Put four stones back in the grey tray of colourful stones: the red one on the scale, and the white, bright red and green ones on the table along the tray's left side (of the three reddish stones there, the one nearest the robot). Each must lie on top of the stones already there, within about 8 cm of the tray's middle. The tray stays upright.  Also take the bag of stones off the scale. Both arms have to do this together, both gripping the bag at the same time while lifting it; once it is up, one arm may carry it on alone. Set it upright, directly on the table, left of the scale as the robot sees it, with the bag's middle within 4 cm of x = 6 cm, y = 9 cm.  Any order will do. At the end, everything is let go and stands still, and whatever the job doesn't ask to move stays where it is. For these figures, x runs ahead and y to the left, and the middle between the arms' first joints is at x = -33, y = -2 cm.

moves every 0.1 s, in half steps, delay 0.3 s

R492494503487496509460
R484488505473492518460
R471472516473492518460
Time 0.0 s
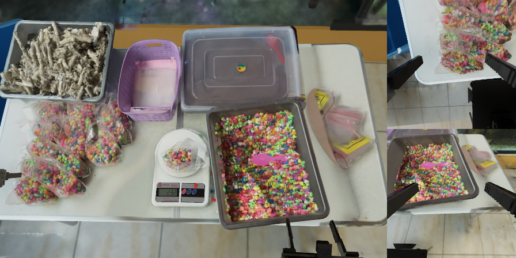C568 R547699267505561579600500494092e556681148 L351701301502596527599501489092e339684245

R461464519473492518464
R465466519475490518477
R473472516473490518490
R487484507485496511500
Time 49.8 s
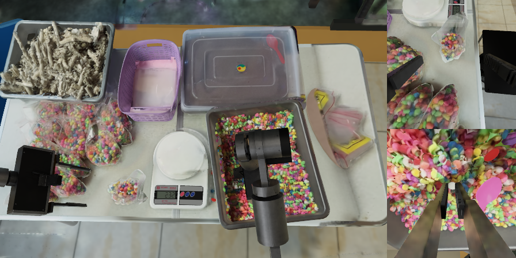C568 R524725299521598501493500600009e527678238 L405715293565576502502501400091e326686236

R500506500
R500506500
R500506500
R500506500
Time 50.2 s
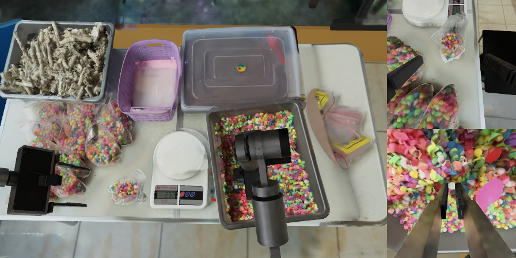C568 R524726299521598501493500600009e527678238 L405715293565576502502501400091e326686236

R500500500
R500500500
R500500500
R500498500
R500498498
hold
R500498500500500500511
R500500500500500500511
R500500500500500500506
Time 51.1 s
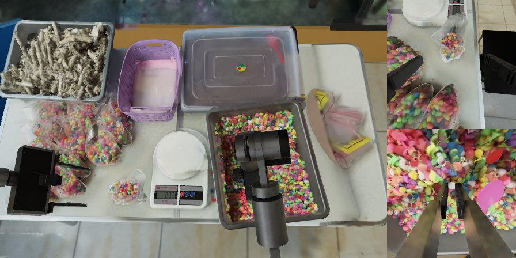C568 R524726299521598502493500600009e527679238 L405715293565576502502501400091e326686236

hold
hold
hold
R484486495
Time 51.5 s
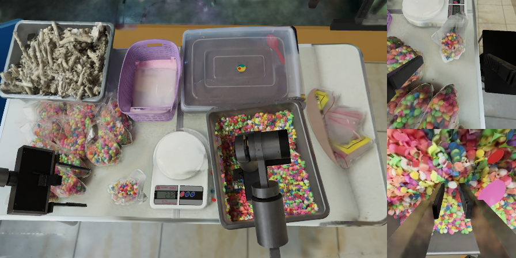C568 R524726299521598501493500600020e526678238 L405715293565576502502501400091e326686236

R467472491
R441456485499512492500
R420442478501524484500
R410436477501512490500
R410438477
R412440477
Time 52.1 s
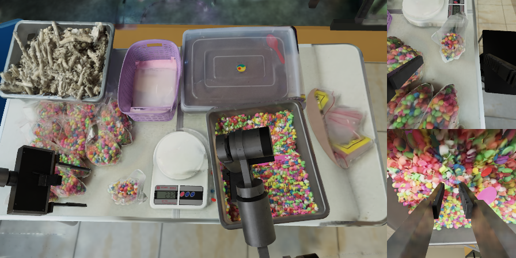C568 R512718295527596499503500600020e518674240 L405715293565576502502501400091e326686236

R412438475
R424448478
R436458483
R465476493
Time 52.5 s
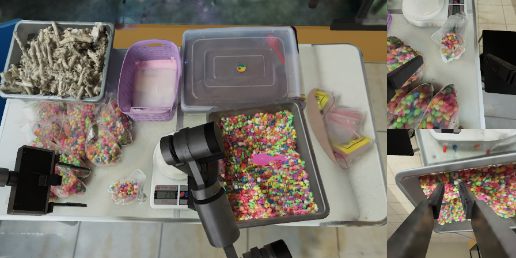C568 R493704290528596499503500600020e505667243 L405715293565576502502501400091e326686236

R492494499
hold
hold
hold
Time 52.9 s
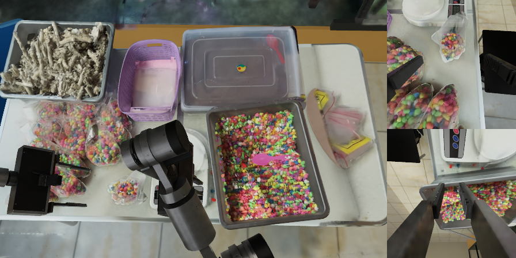C568 R484699288528596500502500600020e498662243 L405715293565576502502501400091e326686236

hold
R504522504e504510496
R513576511e514534479
R521634510e525558460
R526664498e530568445
R525652486e527562444
R519602482e519540460
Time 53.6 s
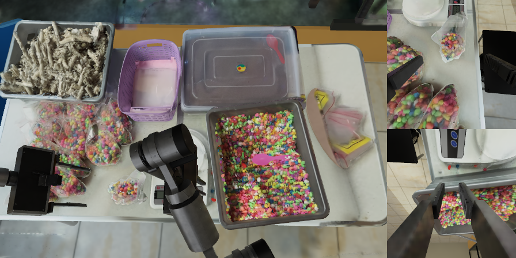C568 R487714290528596500503499600020e500668239 L405715293565576502502501400091e326686236

R507540489e508518481
R502506498
hold
hold
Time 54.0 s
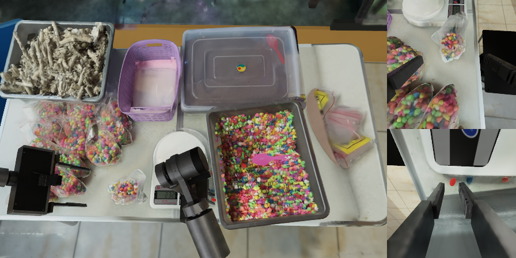C568 R491737287528596498503501600020e504677231 L405715293565576502502501400091e326686236

hold
R500504502500500502500
R502506502
R502506502502502502500
R502504502
R502506502
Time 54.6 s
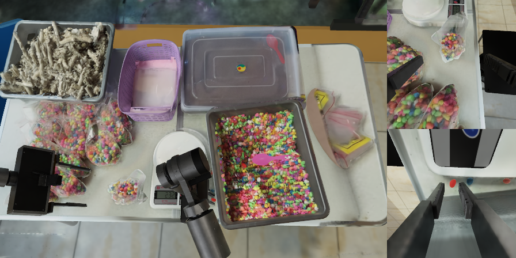C568 R491737287528596499503500600020e504677231 L405715293565576502502501400091e326686236

R502508502
R502506502
hold
R500504500
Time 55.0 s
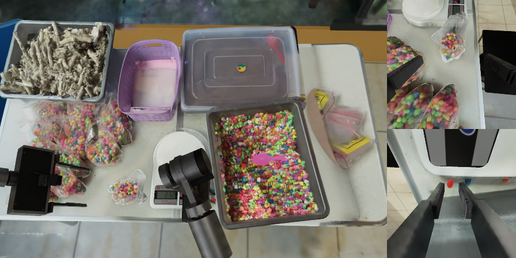C568 R491738288527596500503499600020e505678230 L405715293565576502502501400091e326686236

R502508500
R502508500
R502504500
R502504500
